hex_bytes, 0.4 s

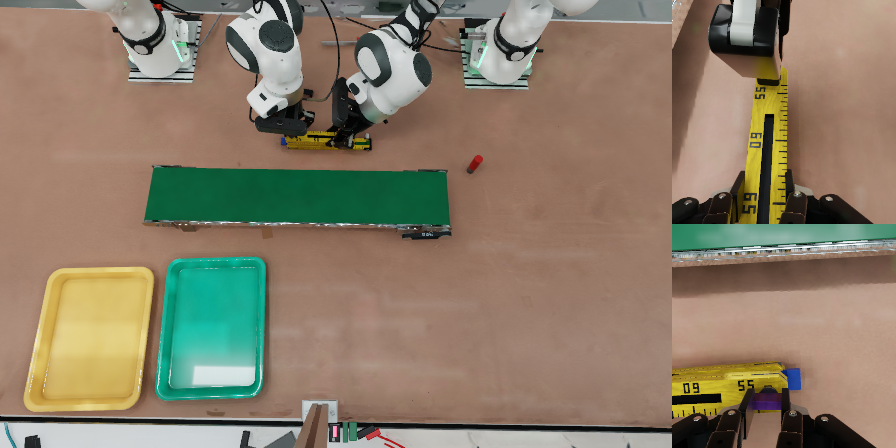R -114 973 592, -2 100 -1, -100 -2 9, 26. L -5 1000 590, -58 81 0, 0 0 100, 35. Camera 1036, 1 95 32, 100 -1 0

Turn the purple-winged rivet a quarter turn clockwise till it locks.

8098057FA8008008008A17FE8018008058007F86A9
